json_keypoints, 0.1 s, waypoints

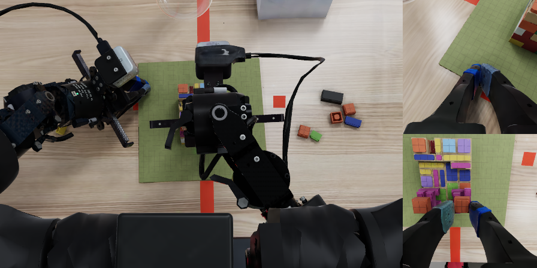R 237 -19 80, 30 0 -95, 1 -100 1, 15. L 316 87 13, 39 -70 -60, -88 -48 0, 0. Camera -15 -2 849, 29 1 -96, -3 -100 -1
{"right": {"points": [200.4, -18.7, 194.3, 236.7, -1.7, 79.9, 237.2, -36.3, 80.2]}, "left": {"points": [269.6, 171.4, 84.9, 307.2, 82.5, 12.9, 324.7, 92.1, 13.0]}}

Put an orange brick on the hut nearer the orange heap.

{"right": {"points": [197.2, -20.4, 189.3, 230.8, -10.8, 74.1, 231.1, -30.8, 74.2]}, "left": {"points": [265.2, 173.5, 78.0, 302.2, 85.2, 4.9, 319.8, 94.7, 5.1]}}
